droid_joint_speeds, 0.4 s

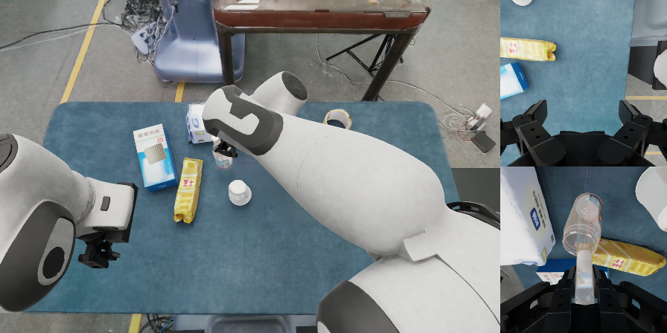R joints 17 24 5 -112 49 143 22, 595 68 167, 7 56 -83, -99 -8 -14, 19. L joints 0 -40 -1 -154 1 112 46, 325 249 307, -3 2 -100, -100 3 3, 85. Camera 212 -21 873, 40 0 -92, -3 -100 -1

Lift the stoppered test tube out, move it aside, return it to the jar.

[0.01, 0.00, -0.01, 0.00, 0.00, 0.00, 0.00, 1.00, 0.00, 0.00, 0.00, 0.00, 0.00, 0.00, 0.00, 0.00]
